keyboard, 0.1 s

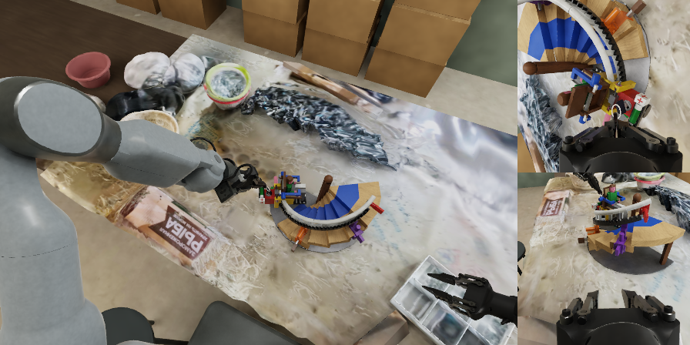R 419 780 170, -62 62 48, 61 0 79, 36. L 12 811 462, 52 80 31, -74 60 -31, 5. Camera 949, 0 85 53, 100 0 0

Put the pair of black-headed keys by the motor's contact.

L> d2 w2 e8 x5
